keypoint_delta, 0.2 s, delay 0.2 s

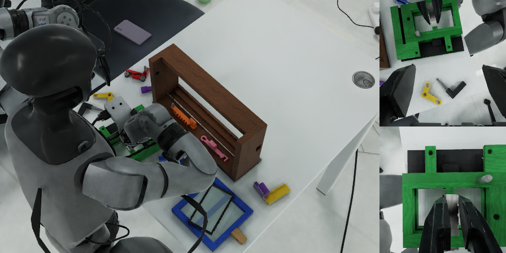R -162 993 617, -33 86 39, 80 3 60, 13. L -238 905 704, 27 82 -51, -89 1 -46, 79. Camera 1054, 0 84 55, 100 0 0

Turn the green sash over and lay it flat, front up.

R506501508519501513499499498 L500500500496500498504500502
